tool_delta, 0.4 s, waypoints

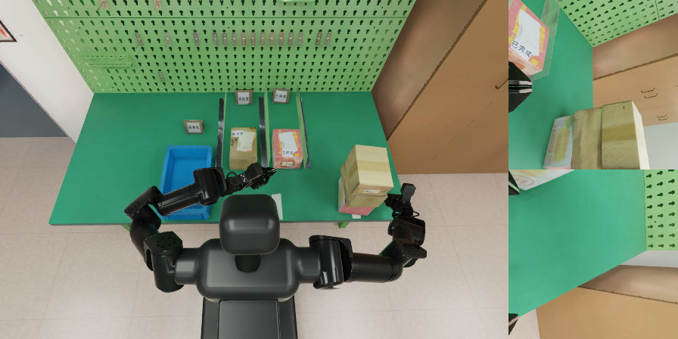R 699 1269 624, 12 50 86, 99 0 -14, 106. L 90 1030 590, 80 34 49, 43 25 -87, 0. Camera 1337, 1 86 50, 100 -1 0

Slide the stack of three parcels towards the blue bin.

R499493508501500500501 L500501500500500500500
